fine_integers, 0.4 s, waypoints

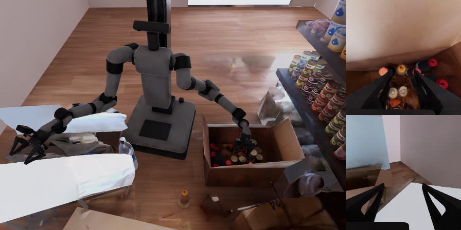R 688 -400 598, 96 -24 -11, -25 -97 0, 89. L 268 575 299, 68 -1 -73, 1 -100 2, 51. Base. Camera 982 323 1347, -66 -15 -74, -22 97 0
68765,-39986,59795,22046,-2731,19796,8924,26822,57480,29851,29077,238,11520,5080,0,0,0

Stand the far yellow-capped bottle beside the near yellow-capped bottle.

68775,-39978,59796,22060,-2739,19782,8924,26243,57817,29113,29287,180,11231,5020,-16,2,5
